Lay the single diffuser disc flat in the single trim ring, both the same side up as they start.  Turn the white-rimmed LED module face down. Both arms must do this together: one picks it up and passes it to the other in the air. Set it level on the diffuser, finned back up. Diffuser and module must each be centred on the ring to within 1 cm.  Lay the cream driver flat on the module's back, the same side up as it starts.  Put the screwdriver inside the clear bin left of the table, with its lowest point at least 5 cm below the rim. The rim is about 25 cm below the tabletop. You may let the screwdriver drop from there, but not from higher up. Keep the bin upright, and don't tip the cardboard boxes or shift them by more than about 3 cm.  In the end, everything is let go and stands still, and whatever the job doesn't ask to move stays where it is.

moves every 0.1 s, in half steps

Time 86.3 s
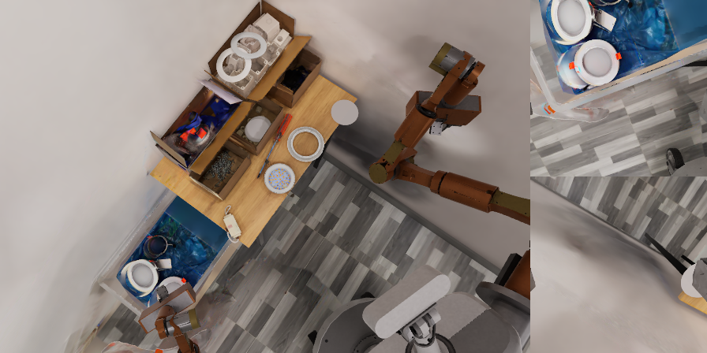C576 R611769352501600496401502510084e579765320 L424830237484596523584501554084e458824171

R494506500502494498500
R490514499502488496500
R476532502504472494500e472510436
R464546506509460491500e473526418
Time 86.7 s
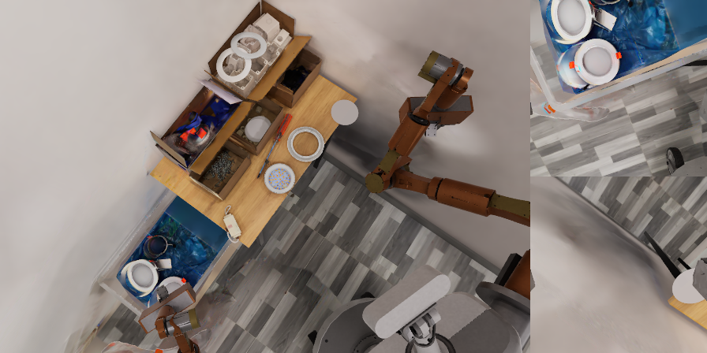C576 R607773353504600500400504494084e577768312 L424830237484596522584502554084e458824171

R451566517515448487500
R452580533519438485500
R451588541523434483500
R455590549525436484500e565614454
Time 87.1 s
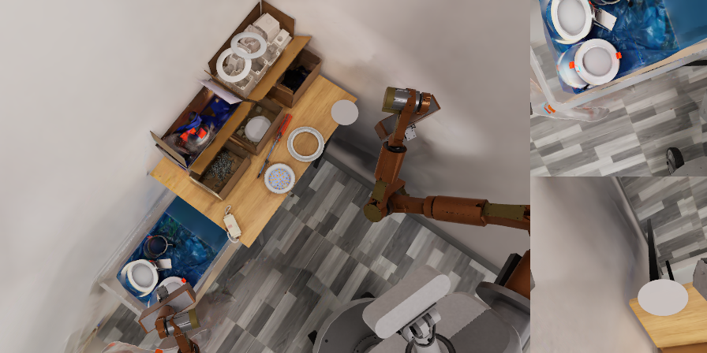C576 R595789361510597520414519452084e581784296 L424830237484596522584502554084e458824171

R457592551529436482500e586624466
R464592556533438480500
R459586545535440480500
R459580539537442480500e621606462
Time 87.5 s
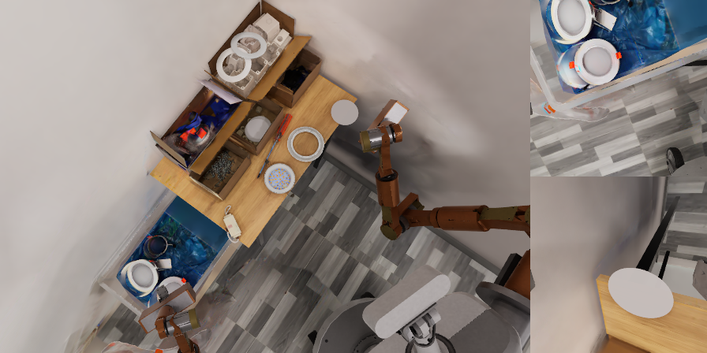C576 R585807371506587548447544427084e600807287 L424830237484596522584502554084e458824171

R460572529539444479500e640600471
R463568522544446475500
R466554506546450475500
R468542492546452475500
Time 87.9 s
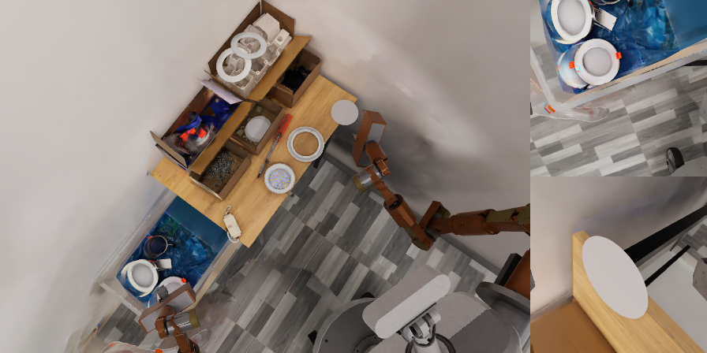C576 R575818374494566575486573434084e628824281 L424830237484596522584502554084e458824171

R477530478542456477500
R486524469537460480500
R494514476527472488500
R501510484516482493500
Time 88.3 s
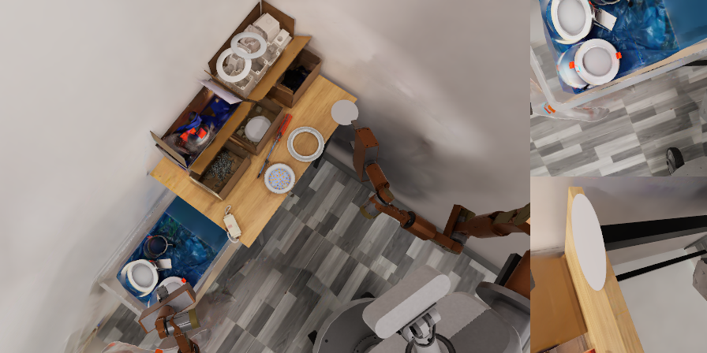C576 R572823369480549585510587452084e651829278 L424830237484596522584502554084e458824171

R502504494508492497500
R504504500
R504500504
R504500504
R504500502
R504500502
hold
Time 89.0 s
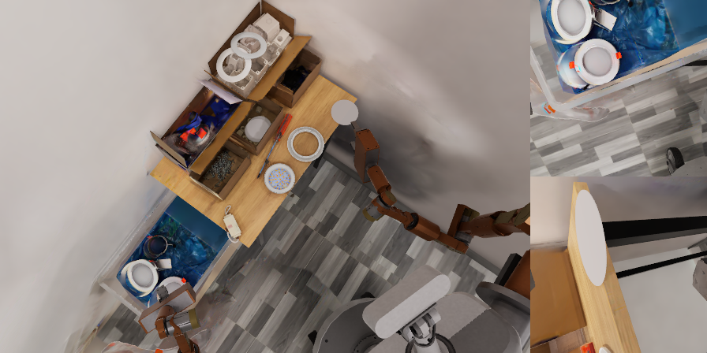C576 R572823368478547585512588454084e656830278 L424830237484596522584502554084e458824171

R502502504508498503492
R499502508516496505492
R501508514533492510471
R499510520549488515473
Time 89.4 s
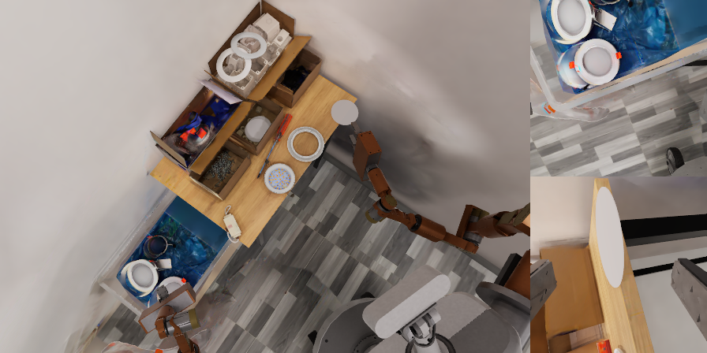C576 R571822371472528592505596472057e665830278 L424830237484596522584502554084e458824171

R501518520549486511467
R499514520548486509474
R496508526530492504490
R492506532512496499500
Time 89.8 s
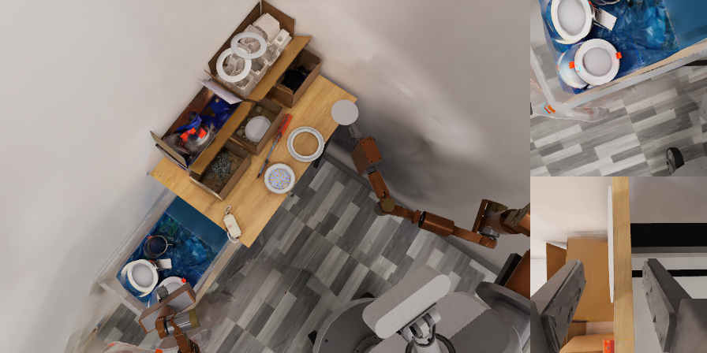C576 R571825376464502593500600498029e677829283 L424830237484596522584502554084e458824171

R488498529
R488498527
R495500516500500500472
R500500504500500500472
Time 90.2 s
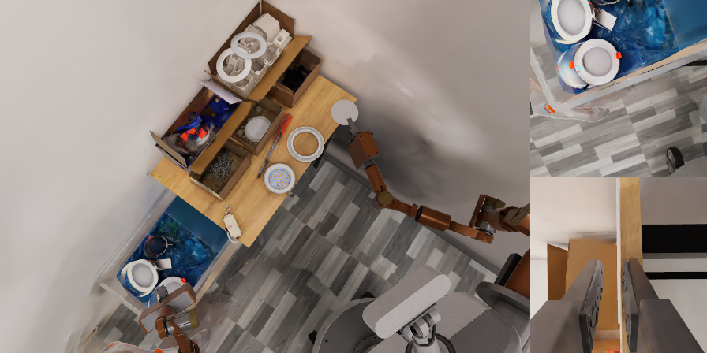C576 R569825380464500593500600500005e675829286 L424830237484596522584502554084e458824171

R500500500500500500491
hold
hold
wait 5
R500488500
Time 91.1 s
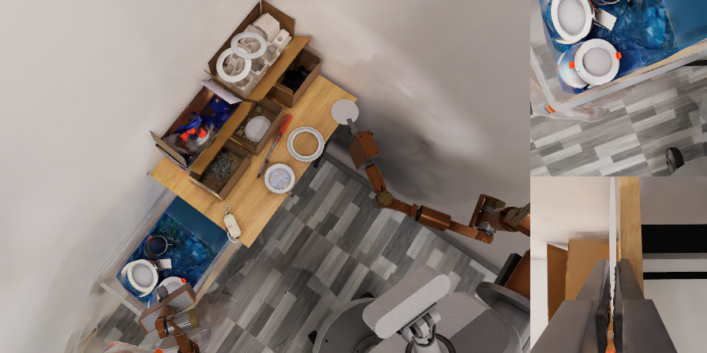C576 R569825380464501593500600499001e675829286 L424830237484596522584502554084e458824171

R500474500
R492460493
R485452489498500500500
R458464465494500500500
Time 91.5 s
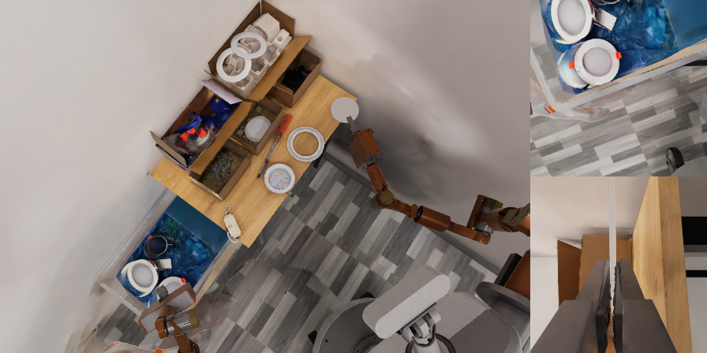C576 R567817378464502593501600499001e671829284 L424830237484596522584502554084e458824171

R433482446490500497500
R414490430488500497500
R407488424486500497500
R405488422486500497500
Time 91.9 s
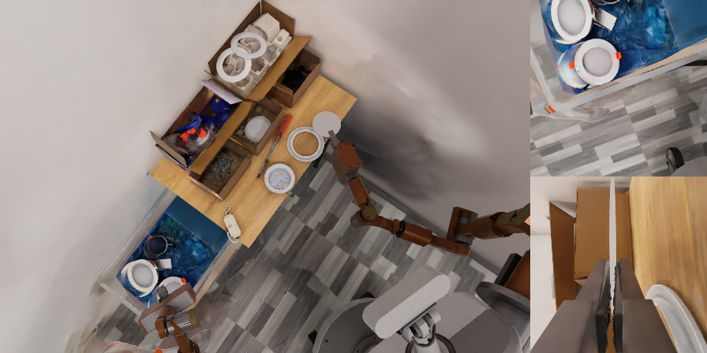C576 R549814364464511593504599490001e654829275 L424830237484596522584502554084e458824171

R407488424488500497500
R426492439490500497500
R445494454492500499500
R471508476
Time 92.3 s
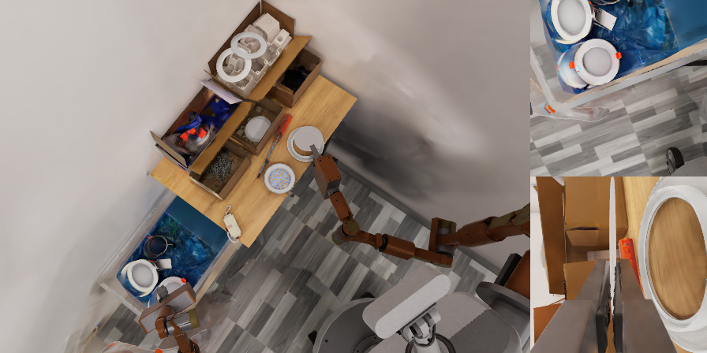C576 R536813353465517592506598484001e639827267 L424830237484596522584502554084e458824171

R491518491e499500514
R498514500e505502518
hold
hold
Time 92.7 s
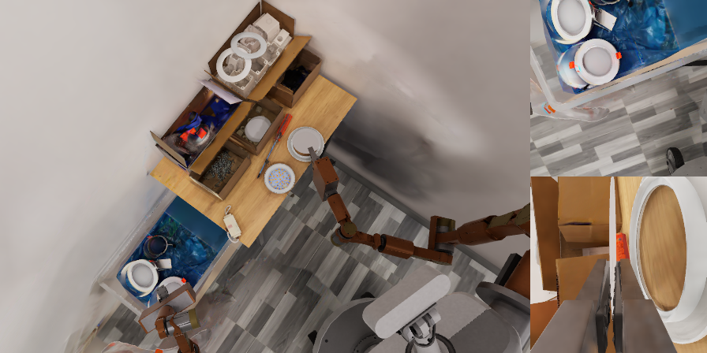C576 R535816352465518592506598484001e639827269 L424830237484596522584502554084e458824171

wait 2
R500510498
R500518498
R500522498
R500524498
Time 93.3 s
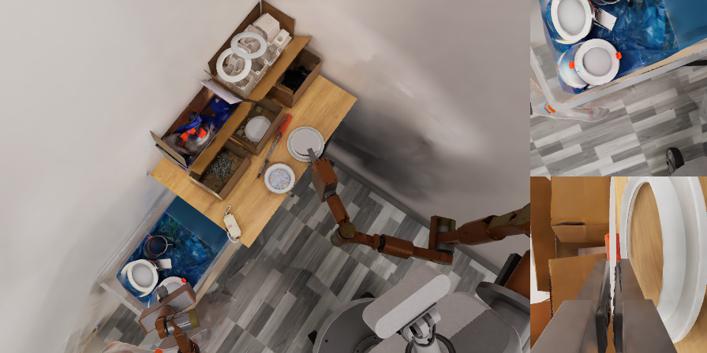C576 R534819351465518592505598483001e640827269 L424830237484596522584502554084e458824171

R502516500
R500504500
hold
hold
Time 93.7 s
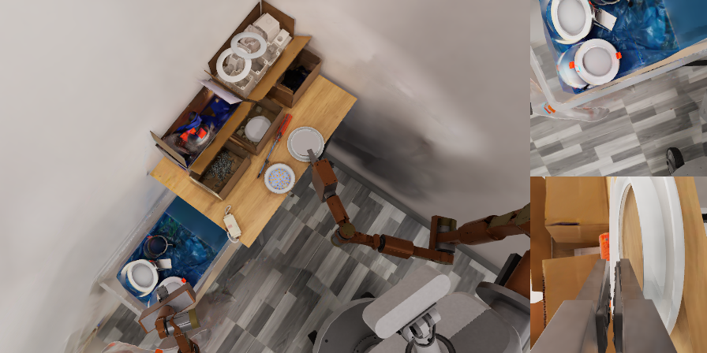C576 R535820351465518592506598483001e640827269 L424830237484596522584502554084e458824171

R500494502500500498514
R500490502500500498511
R500492502490500497506
R500498500482500495500
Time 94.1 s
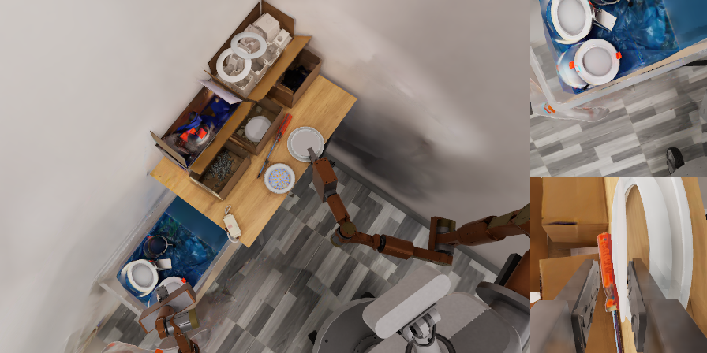C576 R535820352465521591508598481013e640827268 L424830237484596522584502554084e458824171

R498500500469500490500 L510498507500504502500
R500504500455500483500e434480500 L519498513498508506500
R498498494459500487500e437480518 L542494525495516512500
R499496492467500490500 L564492538493524516500
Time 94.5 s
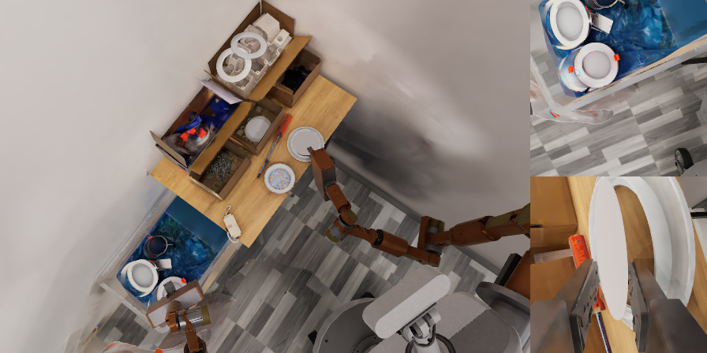C576 R535820351469550581519586453014e628824268 L431829240480596522588508547084e460824173

R505494478482500495500 L587488550491532521500
R510486467e505502510 L601484557490538525500e533496550
R514488467496498498540e513506523 L609478555490542527500e539496555
R518484477494496494540 L613476551492540530500
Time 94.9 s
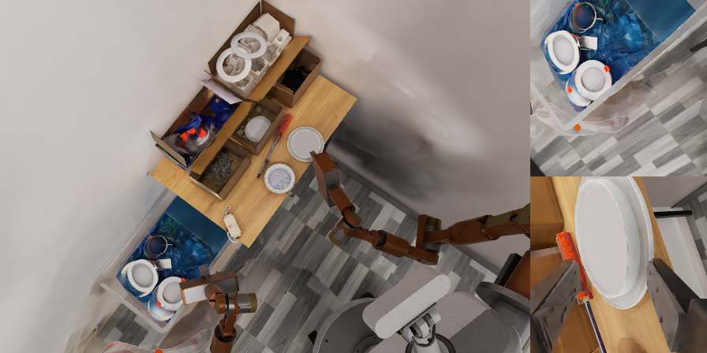C576 R538818345470556577522583448044e625822270 L452825251468592522594529519084e466823183

R523462491483488483540 L617476544494540530500
R530448502472482472529e436472562 L618478536494542528500
R533424520464476466515e399446598 L618478530498542528500
R536416532459470459500 L620476528500542528500
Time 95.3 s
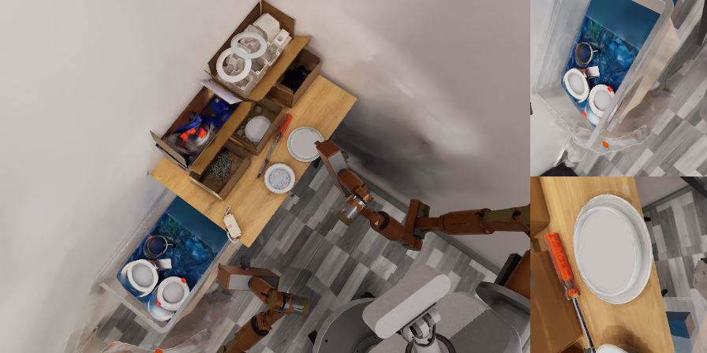C576 R544809345474575561545565439084e613817280 L473821258458586530588546493084e472821191

R528408556457470459500 L614472541504544528500
R523410572457470459500 L607468557508542527500e539486543
R518422569464476466500e406374588 L593476576510542527500e529484542
R514436559472482472500e428390555 L586484592512542527500
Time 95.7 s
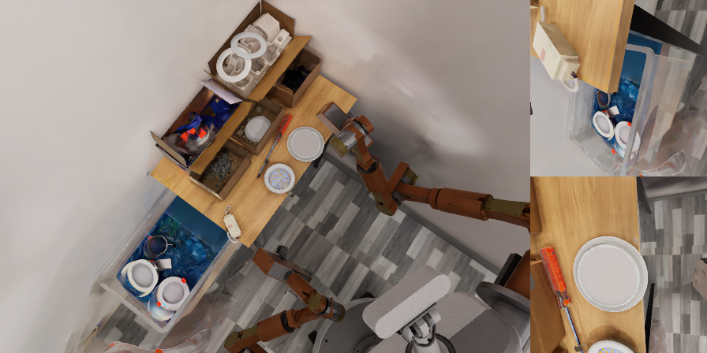C576 R550791360492596528575524438084e589790305 L498815272454573551568566468084e479818202

R506462532481488481500 L580492597512540529500
R505474522489492489500 L580496599512540529500
R503488510494496496500e477474490 L576498599510542529500
R500494502e474484468 L574498599510540531500
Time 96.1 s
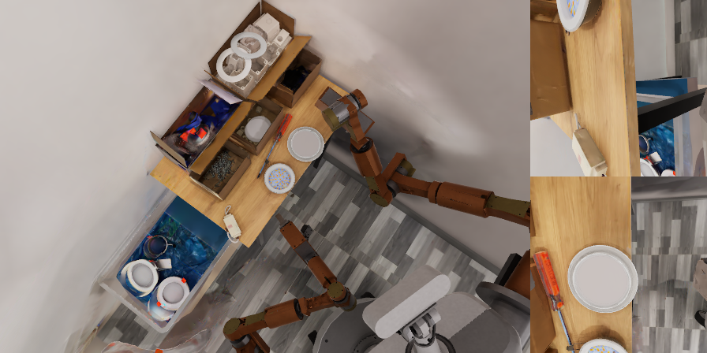C576 R551787364498598521579514440084e583781309 L515814294458558570541581457084e478812211

R496500496 L548498589510532527500
L525496582511526523500
Re487494481 L508496559507518516500
Re485492477 L504498536503510510500
